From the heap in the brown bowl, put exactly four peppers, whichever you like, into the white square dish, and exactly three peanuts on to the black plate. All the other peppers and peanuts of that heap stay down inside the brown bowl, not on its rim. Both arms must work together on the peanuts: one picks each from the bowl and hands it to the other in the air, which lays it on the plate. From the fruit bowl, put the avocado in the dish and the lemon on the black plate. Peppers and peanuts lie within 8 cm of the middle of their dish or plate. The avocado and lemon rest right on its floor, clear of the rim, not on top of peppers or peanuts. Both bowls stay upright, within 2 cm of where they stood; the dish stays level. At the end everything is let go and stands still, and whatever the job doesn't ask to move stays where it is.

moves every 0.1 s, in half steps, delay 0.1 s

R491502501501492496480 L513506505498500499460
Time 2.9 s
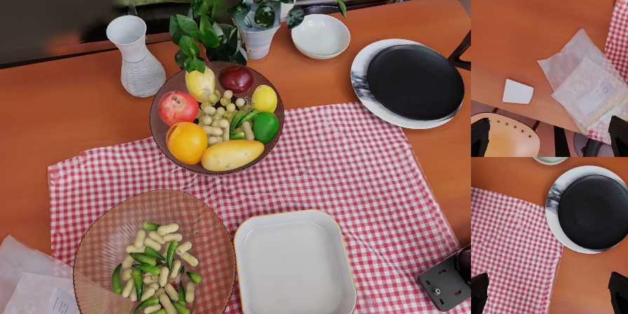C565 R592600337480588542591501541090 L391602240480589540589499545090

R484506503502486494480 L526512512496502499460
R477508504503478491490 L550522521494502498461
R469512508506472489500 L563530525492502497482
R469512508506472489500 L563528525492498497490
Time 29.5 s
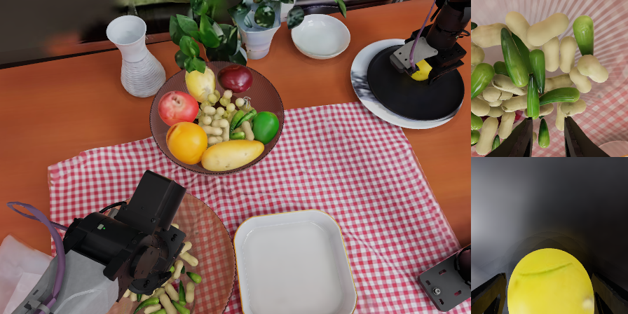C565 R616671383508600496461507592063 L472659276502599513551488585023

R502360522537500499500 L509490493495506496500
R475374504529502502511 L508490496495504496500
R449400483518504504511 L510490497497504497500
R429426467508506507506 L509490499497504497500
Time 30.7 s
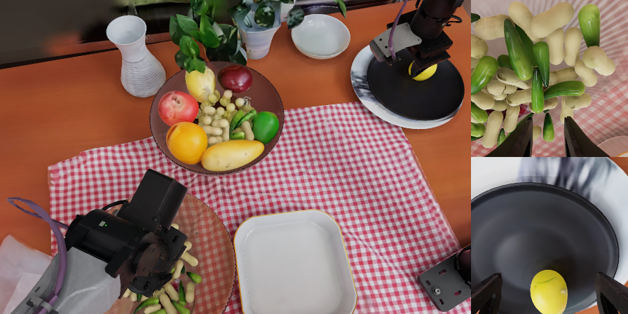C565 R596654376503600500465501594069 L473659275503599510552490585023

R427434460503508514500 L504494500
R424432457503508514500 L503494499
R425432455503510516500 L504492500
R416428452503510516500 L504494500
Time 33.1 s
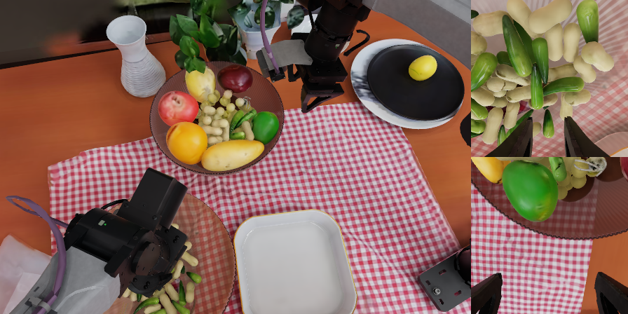C565 R533636344480597485479510597069 L473658275504600509553490584023

R427454456494508517500
R447474463491506512500
R463490478491506507500
R473500486492504505500
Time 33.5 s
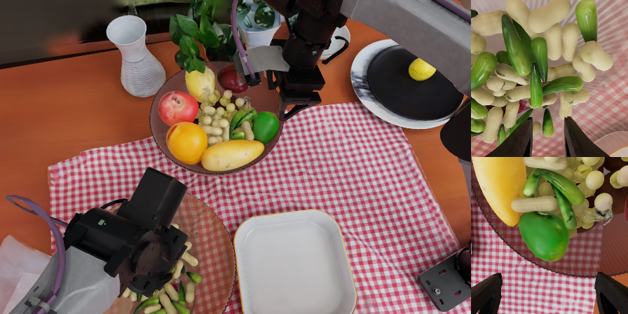C565 R523635339477596482482514597069 L473658275505599509553490584023

R477500487492502504500
R475490487495500507500
R475480487498500510500
R478478483498500510500
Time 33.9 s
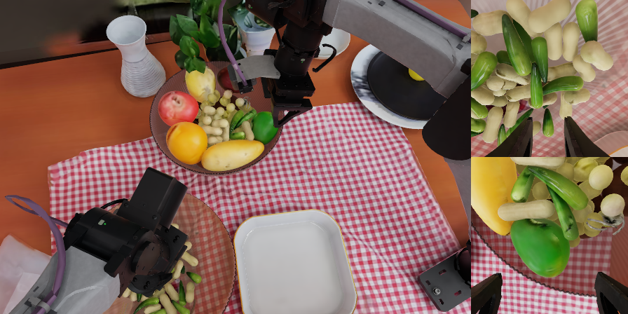C565 R522642339480595478485519597069 L473658275505600509553490584023

R478478485498500510500
R478484485497500508500
R475488487497498508500
R477480487498498510500
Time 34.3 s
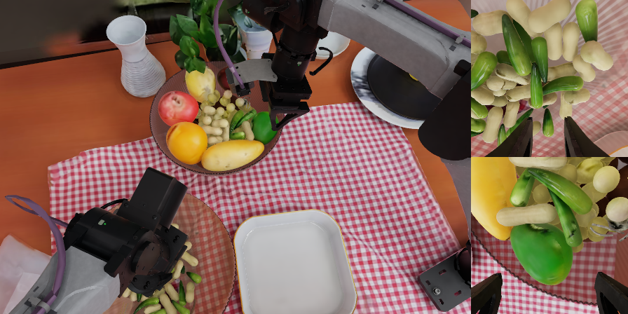C565 R521643338481595476485521597069 L473658275505599509553490584023

R481470489500498511500
R483462489502500511500
R483460489502500511500
R483462489502498511500
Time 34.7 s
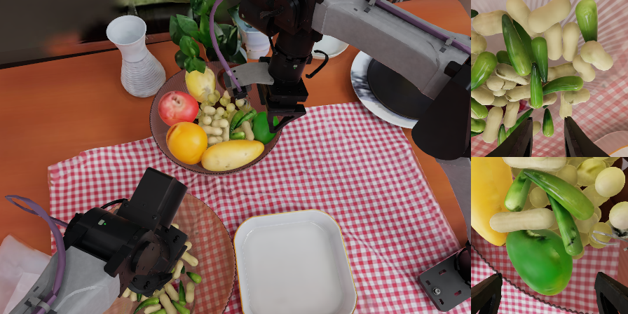C565 R520645338482595475486523596069 L473658275505599509553490584023

R485462490502498511500
R485464488502498511500
R485466488502498511500
R485466488502498511500
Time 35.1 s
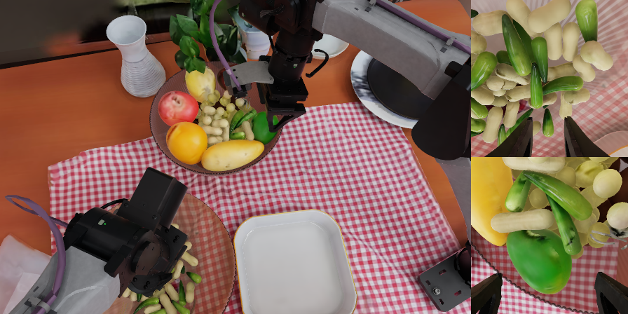C565 R520645338482595475486522596069 L473658275505599509553490584023

R485466488502498511500
R485466488502498511500
R485466488502498511500
R487468489502498511500
R489470494503498510500
R494472498504500508500
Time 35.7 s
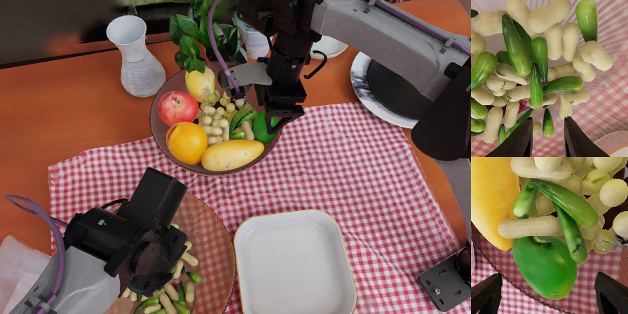C565 R519644337481595474485523596069 L473658275505599509553490584023

R496472500504500506500
R497472501504500506500
R497472501504500506500
R497474501504500506500
R497474501504500506500
R497474501504500506500
R497474501504500506500
R497474501504500506500
R499474502504500506500
R500476500505500504500
R500482500
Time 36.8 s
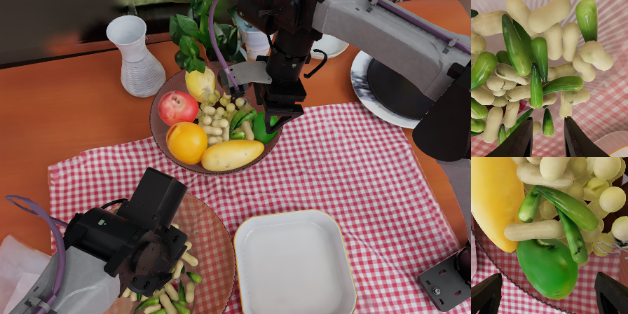C565 R518643337479594474484523596069 L473658275505599509553490584023

R500490500
hold
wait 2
R501500498498504499500 L499518497497500503500
R500504494497508497500 L496536494492500505500
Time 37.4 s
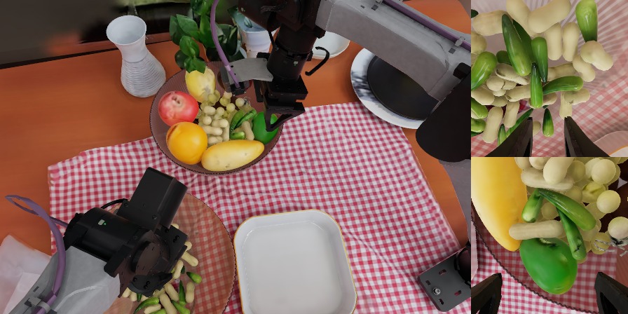C565 R518641337477594475484521596069 L473658275505600509553490584023

R501506492493510495500 L495548492487500506500
R502508490493510495500 L493552489486500508500
R502510490493508495500 L495540492489500507500
R503510491494508493500 L496528494494500504500
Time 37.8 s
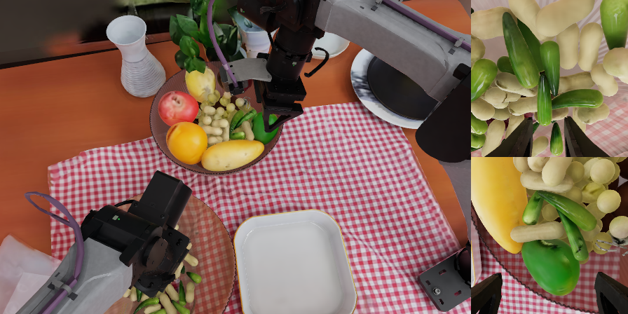C565 R518641336477594475488523597069 L473665274502600502553497585023

R503510492493504495500 L497516497
R505510493495502496500 L497512497497500503500
R504510495 L497510497
R503510497 L497510497
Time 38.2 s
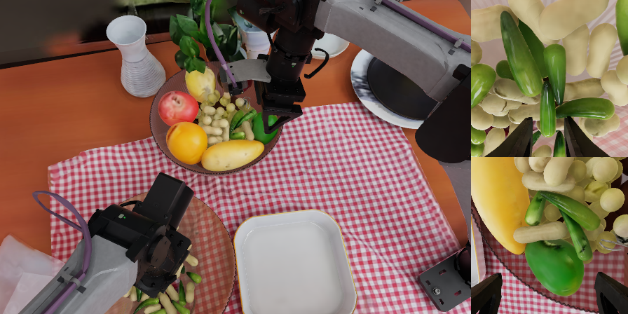C565 R518641335478594474490524597069 L473667273501600500553500585023

R503510497 L497506497
R503510497 L498502499
R503510497 L498502499499500502495
R501510498 L498502499499500502495
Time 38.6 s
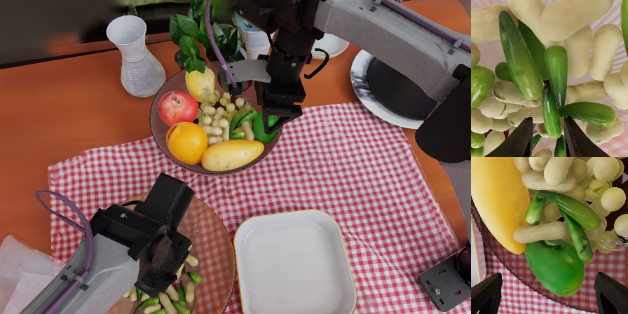C565 R518641335478594474490524596069 L473668273500600499553500585023

R500506500 L497502497499500502492
R500504500 L497502497499500502492
R500504500 L497496497502500501493
R500504500 L498492499502500501495
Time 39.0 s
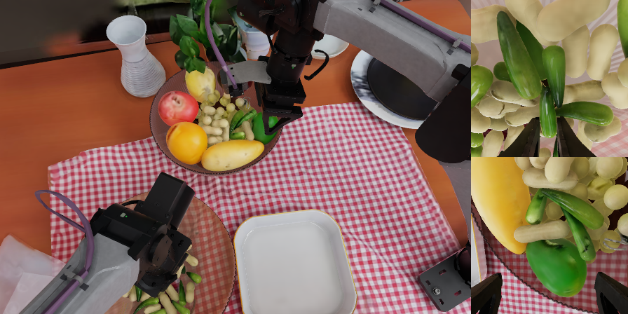C565 R518642335479594473491525596069 L473668273501600500553500585012

L498492499502500501495
L498492499502500501495
L498490499502500501495
L498490499502500501506
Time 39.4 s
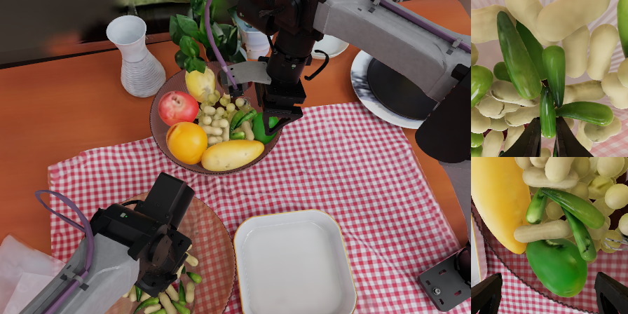C565 R518642335479594473491525596069 L473668273501600500553500585011

L500470504508500496500
L502450507515500495500
L504422512522500491500
L505398515528500489500
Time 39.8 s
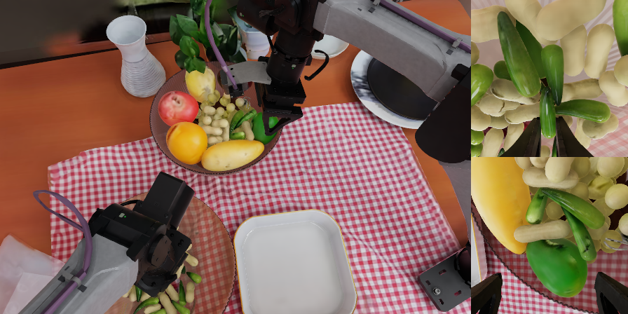C565 R518642335479594473491525596069 L473666274501600502553498585011

L504400512528500489500
L502412507523500489500
L499428502520500492500
L498440499517500494500
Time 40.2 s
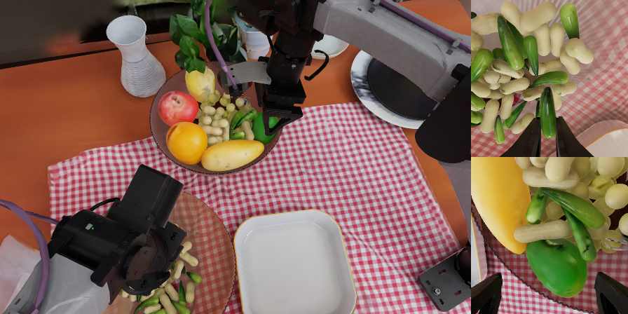C565 R518642335479594473491526596069 L474652276507599515553484583011

L498446499515500495500
L499454497512500496500
L497462497510500497500
L497464497510500497500
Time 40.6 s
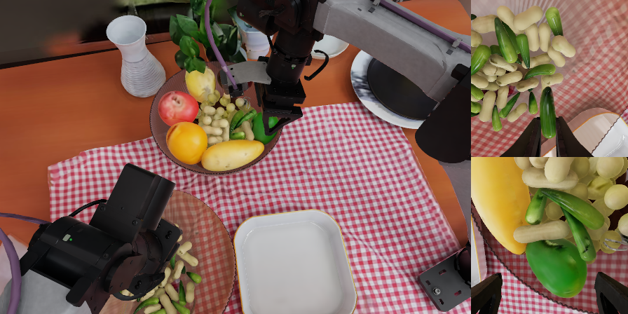C565 R518642335479594473491525596069 L474645277510597520552477582011

L498466499510500497500
L498476499507500498500
L498488499
L498496499502500501500
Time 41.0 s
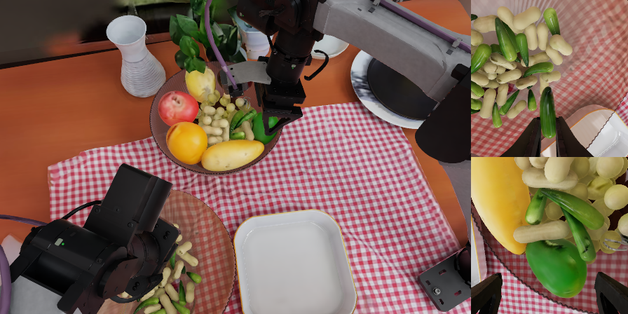C565 R518642335479594473491525596069 L474644277511597522552476582011

L498496499
L498496499
L498496499
L498494499
L498494499
L498496499
L498494499
L497494501
L497494501
L500494500
L500494500
L499494502
L499494502
L499494502
R500520500495500496500 L504494500504506500500
R500538500493500491500 L510494497506512502500
R500550500491500490500 L522492493508526503500
R500558500490500488500 L532490488509538505500
R503546499493500491500 L538486489511546506500
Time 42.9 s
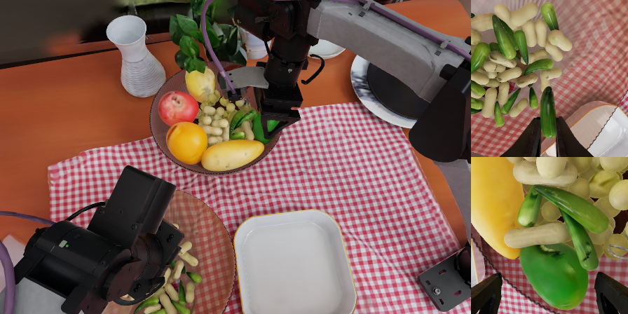C565 R518647335482594470492529595069 L476644276511597521558476578011

R503534499495500492500 L542484490512550507500
R500524500496500494500 L541482492514554507500
R500524500496500494500 L543480493515556506500
R500524500496500494500 L544478495515556506500
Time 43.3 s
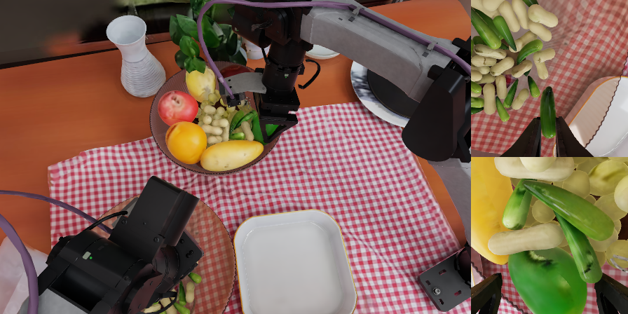C565 R518650335484593469493531595069 L482643273512597521576477561011

R503520499496500494500 L548476498516556504500
R503520499 L548476498516556504500
R503520499 L549482495515556506500
R501520498497500497495 L548488492513556505500
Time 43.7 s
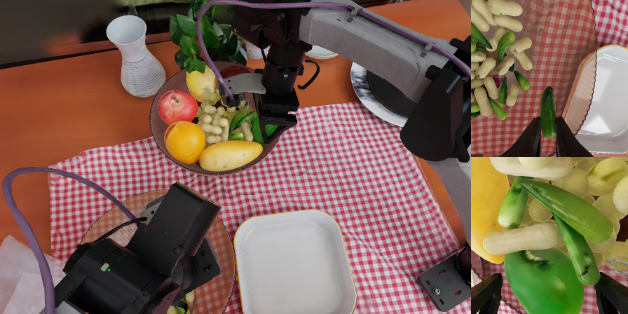C565 R518650335484593468493531595069 L489641271515596523590477537010

R501518498497500497495 L548490492512558507500
R503518499498500495492 L549494495512558507500
R503518499498500495492 L549498495512556507500
R503518499498500495492 L548504490511556506500
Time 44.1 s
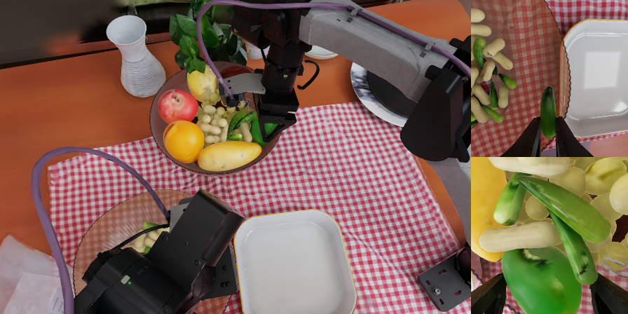C565 R518650335484593468493531595062 L495639269518595524597478513010

R503518499497500497492 L548506490511556506500
R500518500497500497492 L551506493513558505500
R500518500497498497492 L553508494513558505500
R499518502499498497492 L555510495516558504500
